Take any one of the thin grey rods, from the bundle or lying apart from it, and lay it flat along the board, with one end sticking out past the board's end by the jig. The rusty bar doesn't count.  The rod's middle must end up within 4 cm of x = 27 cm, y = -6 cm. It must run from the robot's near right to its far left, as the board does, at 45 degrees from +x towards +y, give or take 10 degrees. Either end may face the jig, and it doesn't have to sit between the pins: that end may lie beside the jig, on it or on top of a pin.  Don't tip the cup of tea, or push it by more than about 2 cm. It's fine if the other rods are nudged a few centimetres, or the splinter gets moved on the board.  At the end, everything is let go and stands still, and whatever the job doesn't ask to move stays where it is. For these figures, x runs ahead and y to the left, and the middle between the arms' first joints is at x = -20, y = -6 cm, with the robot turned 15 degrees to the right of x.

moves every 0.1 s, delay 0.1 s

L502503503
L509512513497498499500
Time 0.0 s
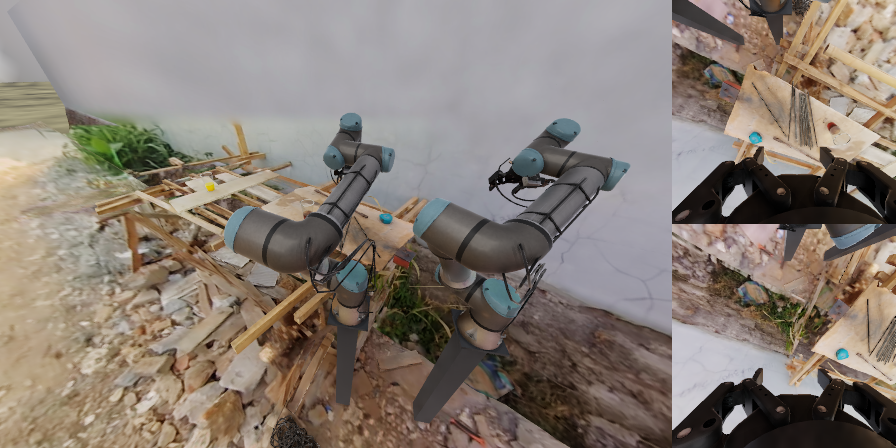C535 R678604460508587548402498519087 L524607485507589545402499517088

L519528527494496499500
L530548542490492498500
L539570555487489497500
L546593564484486497500
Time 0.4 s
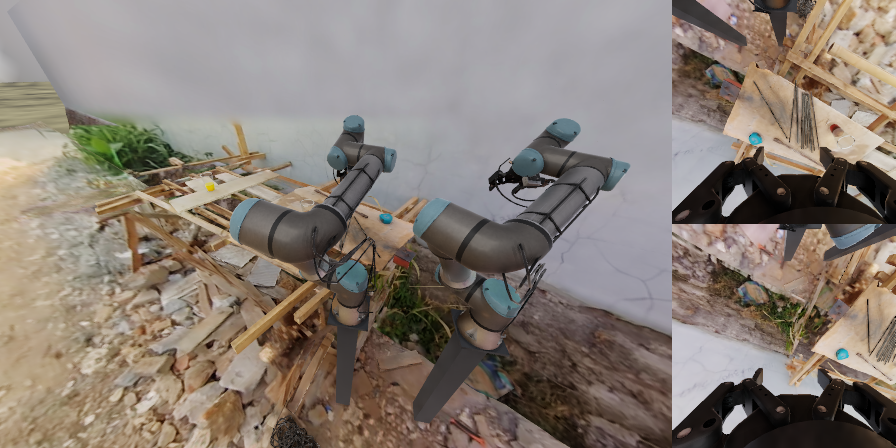C535 R678604460508587548402498519087 L529614493506591540401501513088

L537578551487489498500
L539595552485487498500
L539610550483485498500
L531591539486488499500
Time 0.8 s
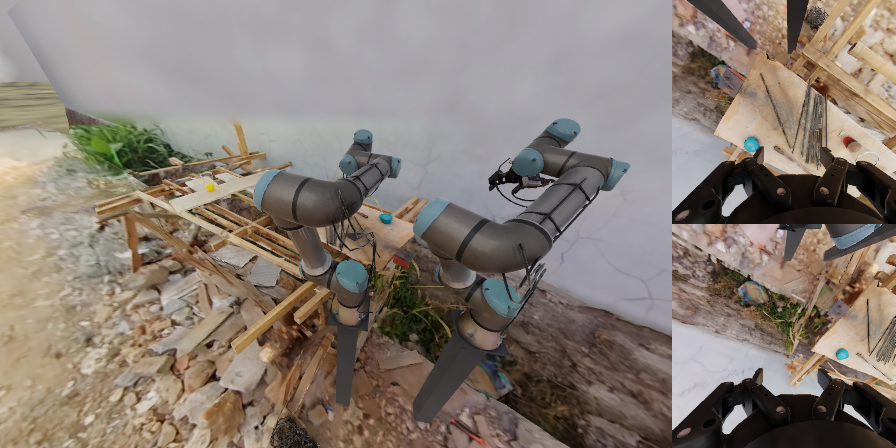C535 R678604460508587548402498519087 L539636506505596529400504503088

L531609537484486499500
L529621532483485499500
L522599523487488500500
L520609519486486500500
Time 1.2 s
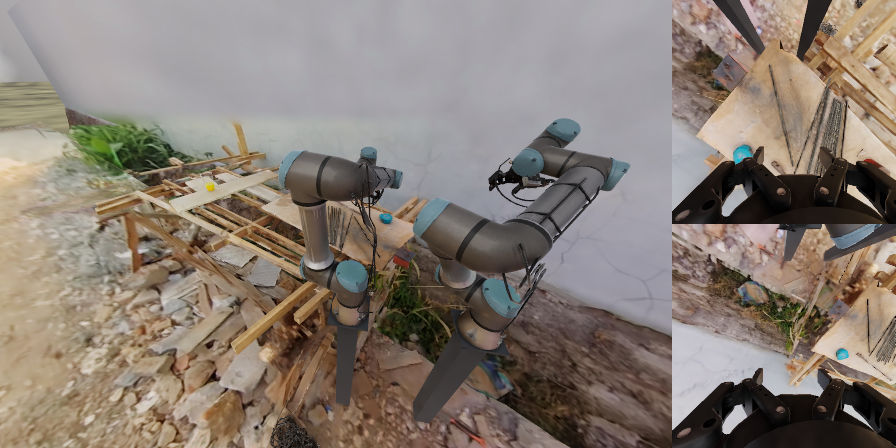C535 R678604460508587548402498519087 L547662515503599517401504490088

L517611512486486501500
L514612507486486501500
L511604503487487501500
L507582500490490501500
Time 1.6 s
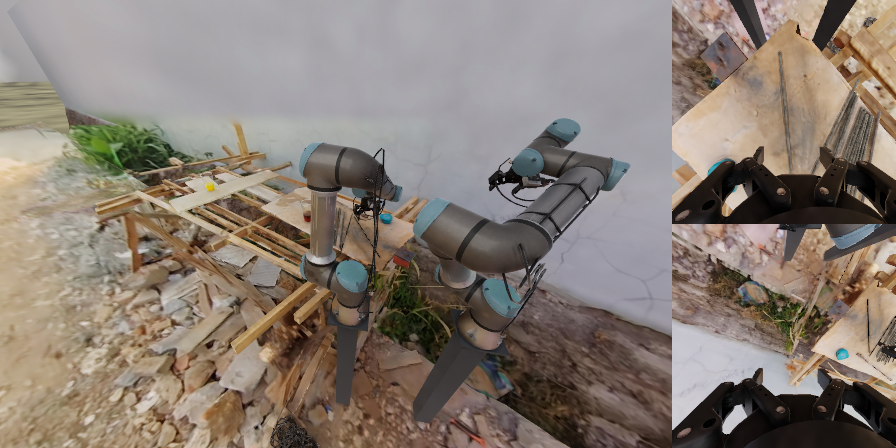C535 R678604460508587548402498519087 L551687518501600506402502479088

L504555498493493501500
L502533498496496501500
L501517498
L500509499
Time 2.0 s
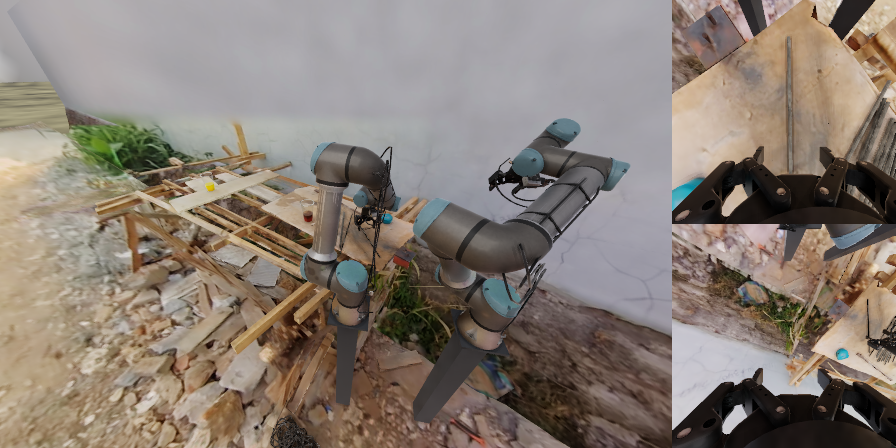C535 R678604460508587548402498519087 L552700518500600500404500474088

L500504499
L500503499
hold
hold
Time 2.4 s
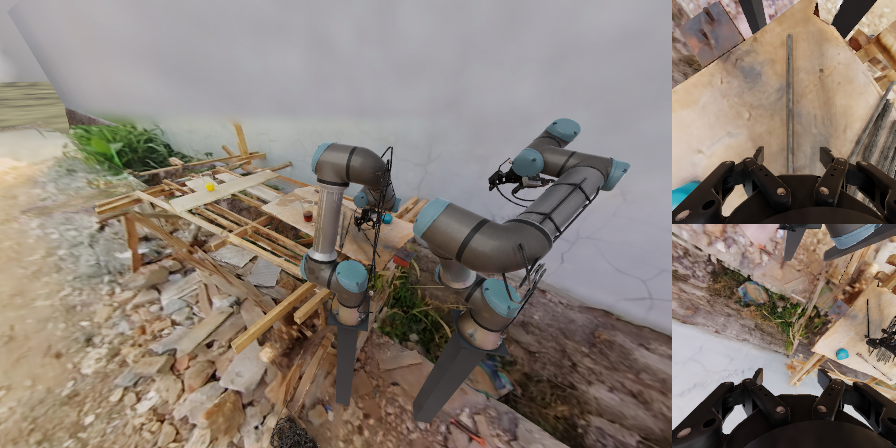C535 R678604460508587548402498519087 L552701518499600500404499473088

hold
hold
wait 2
L500504501500500499460
L500509501500500499460
